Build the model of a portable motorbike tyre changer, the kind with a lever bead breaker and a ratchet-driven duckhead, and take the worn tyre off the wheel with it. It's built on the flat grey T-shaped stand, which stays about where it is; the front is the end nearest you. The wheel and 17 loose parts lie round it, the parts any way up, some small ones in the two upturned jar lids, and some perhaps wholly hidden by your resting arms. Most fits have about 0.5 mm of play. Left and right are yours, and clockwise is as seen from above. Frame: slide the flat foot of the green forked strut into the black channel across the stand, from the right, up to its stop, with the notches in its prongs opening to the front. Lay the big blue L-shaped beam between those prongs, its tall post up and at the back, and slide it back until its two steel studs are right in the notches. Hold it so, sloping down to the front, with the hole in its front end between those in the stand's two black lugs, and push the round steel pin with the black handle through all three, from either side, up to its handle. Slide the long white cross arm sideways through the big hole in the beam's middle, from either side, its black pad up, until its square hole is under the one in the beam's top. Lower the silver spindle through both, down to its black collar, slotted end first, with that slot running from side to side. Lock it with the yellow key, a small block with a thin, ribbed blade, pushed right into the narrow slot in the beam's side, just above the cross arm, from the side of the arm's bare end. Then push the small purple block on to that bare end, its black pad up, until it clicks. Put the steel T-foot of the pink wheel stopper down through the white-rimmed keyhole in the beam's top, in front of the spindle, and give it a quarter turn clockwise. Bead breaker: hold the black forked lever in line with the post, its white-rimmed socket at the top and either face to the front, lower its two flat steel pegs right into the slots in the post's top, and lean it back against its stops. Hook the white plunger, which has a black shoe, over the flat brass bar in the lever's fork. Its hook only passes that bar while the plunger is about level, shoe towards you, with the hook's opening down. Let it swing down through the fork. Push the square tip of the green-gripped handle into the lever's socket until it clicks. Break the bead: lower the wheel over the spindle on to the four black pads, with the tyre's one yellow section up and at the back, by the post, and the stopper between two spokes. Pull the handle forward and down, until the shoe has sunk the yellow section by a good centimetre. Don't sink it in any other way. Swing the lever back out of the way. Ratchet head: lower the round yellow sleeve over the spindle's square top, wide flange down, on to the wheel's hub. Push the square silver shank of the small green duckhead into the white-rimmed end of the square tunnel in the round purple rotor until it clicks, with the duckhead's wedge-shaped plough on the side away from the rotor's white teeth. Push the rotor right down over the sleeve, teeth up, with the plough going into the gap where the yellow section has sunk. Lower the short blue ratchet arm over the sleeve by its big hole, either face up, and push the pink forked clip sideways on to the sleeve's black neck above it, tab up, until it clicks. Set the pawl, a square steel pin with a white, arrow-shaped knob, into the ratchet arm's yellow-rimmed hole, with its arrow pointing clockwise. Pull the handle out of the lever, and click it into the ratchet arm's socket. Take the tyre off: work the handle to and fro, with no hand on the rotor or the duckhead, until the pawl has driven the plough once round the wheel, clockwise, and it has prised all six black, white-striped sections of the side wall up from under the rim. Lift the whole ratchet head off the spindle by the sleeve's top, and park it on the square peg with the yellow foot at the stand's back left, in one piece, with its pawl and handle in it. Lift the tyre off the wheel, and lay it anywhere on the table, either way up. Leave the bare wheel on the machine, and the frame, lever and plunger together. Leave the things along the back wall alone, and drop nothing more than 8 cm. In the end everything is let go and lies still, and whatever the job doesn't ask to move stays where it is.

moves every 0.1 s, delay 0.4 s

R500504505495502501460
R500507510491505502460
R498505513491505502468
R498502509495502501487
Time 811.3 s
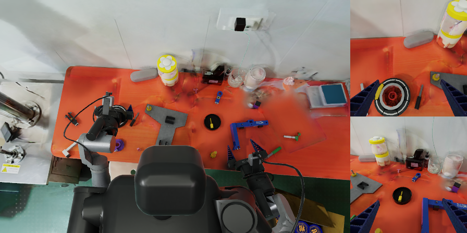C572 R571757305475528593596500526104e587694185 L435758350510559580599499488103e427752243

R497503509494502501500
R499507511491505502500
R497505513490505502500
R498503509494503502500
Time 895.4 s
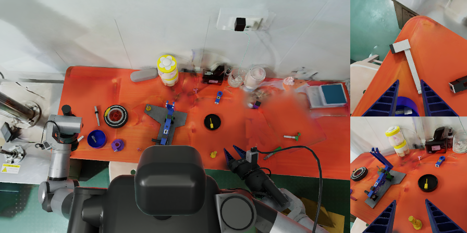C572 R560759300457539582590530533049e607674207 L369795310467594489451493587037e391734252

L500502504500495499500
L503503506500494498500
L503503507501493499500
L504503507501493499500e496492508
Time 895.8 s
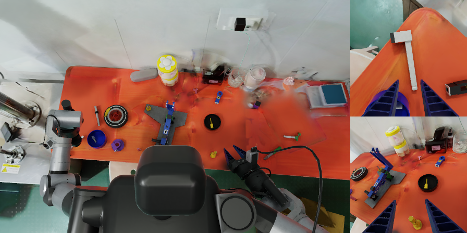C572 R560759300457539582590530533049e607674207 L371797313472595486439494579037e392733258

L503503505500495498500e492489506
L499500502
hold
L502500501
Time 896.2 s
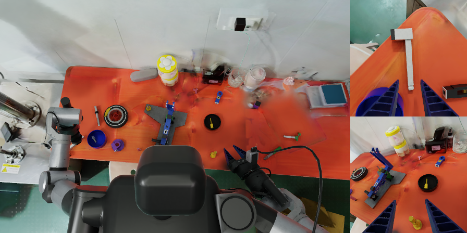C572 R560759300457539582590530533049e607674207 L372798315474595484432494573037e391731261

L502500501
L501500501
L501500501
L501500501
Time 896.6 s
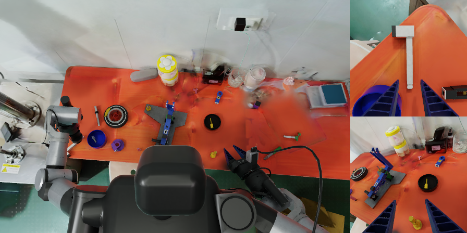C572 R560759300457539582590530533049e607674207 L372798316476595483429495571037e389729261

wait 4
L499501496500506505505
L498502492500513510505
L498504488499515512500
L498503489499515512500e488493485
L498503489499515512500e486490486
L497503488499516512500
L498504488499516512500
L498503488499515512500
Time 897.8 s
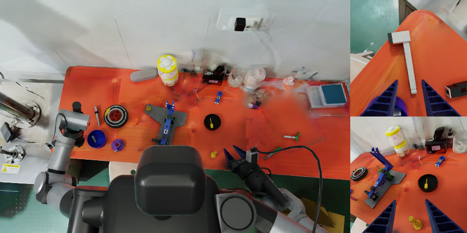C572 R560759300457539582590530533049e607674207 L371799313463592487441488580041e389730258

L499503489499515511500
L499503489499515511500e493494491
L499503488499515512500e494494492
L498503488498515512500
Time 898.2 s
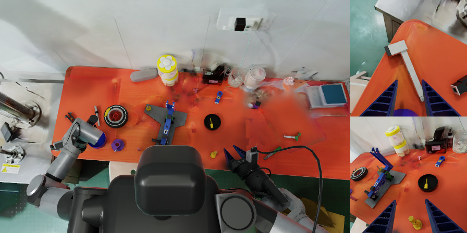C572 R560759300457539582590530533049e607674207 L370800309443582497466479592041e384727251

L499504488498515511500
L499504489499515511500
L499504487499515511500
L499504487498515512500
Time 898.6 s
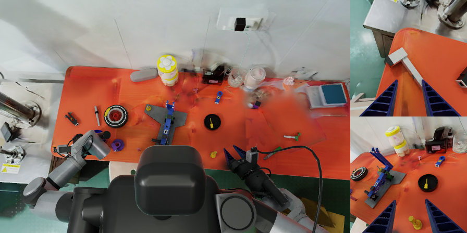C572 R560759300457539582590530533049e607674207 L369801305431572510490476597041e383726247

L499504487498515512500
L499504487498514511500
L498504487498514511500
L497504488499515512500e504505481
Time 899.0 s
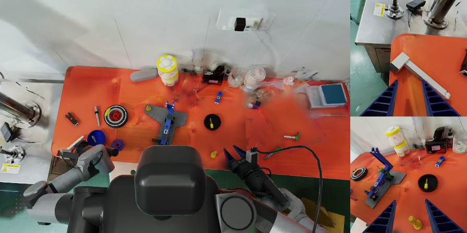C572 R560759300457539582590530533049e607674207 L368802302424559525515478596041e382726243

L497504487499514512500e505505479
L498506484498513512500
L499504488498513511500
L499504489498511509500
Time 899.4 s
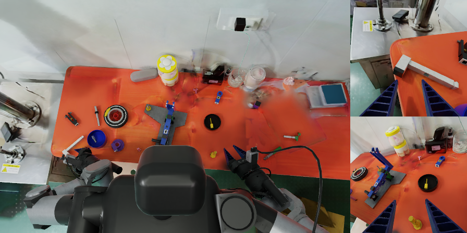C572 R560759300457539582590530533049e607674207 L368803298422546542539484591041e382727238

L499503492499509507500
L499503494499505504500e503502489
L499502495499505504500e504502488
L499501494500506505500
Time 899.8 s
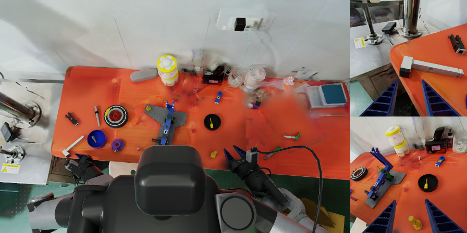C572 R560759300457539582590530533049e607674207 L368804294425534556558493581041e384728232

L498502492500507506500
L499503493499507506500
L499502495499504503500
L500501498
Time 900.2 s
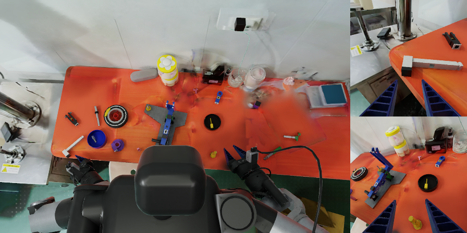C572 R560759300457539582590530533049e607674207 L367805292428529563566498575041e385729229

hold
hold
hold
L493502506
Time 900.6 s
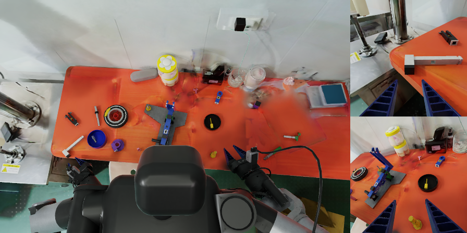C572 R560759300457539582590530533049e607674207 L367805290432526568571502570041e385729228

L488504511
L486503513500499501500
L489502511
L493501508
L494501506
L494502506
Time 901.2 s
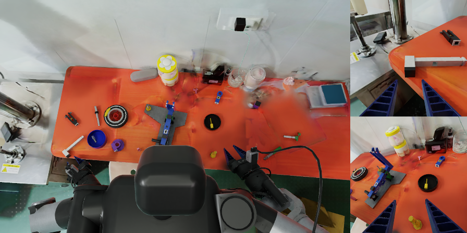C572 R560759300457539582590530533049e607674207 L364807292432526568571503570041e385729229

L494501506
L495501506
L495501505
L495501505
